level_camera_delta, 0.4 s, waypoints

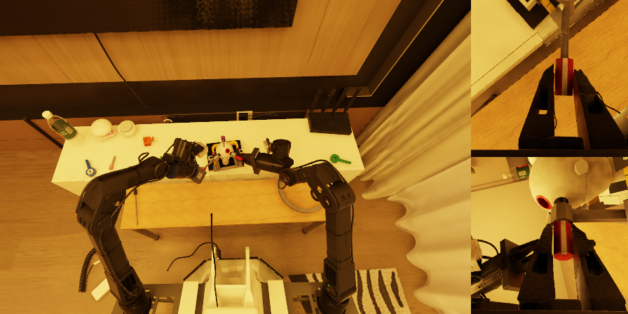R 14 826 412, -88 30 37, 22 94 -24, 15. L -135 817 353, 34 87 36, 79 -6 -61, 14. Camera 982, 0 89 45, 100 0 0

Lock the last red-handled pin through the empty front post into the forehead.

R501500501500501500485 L501503499504499498486
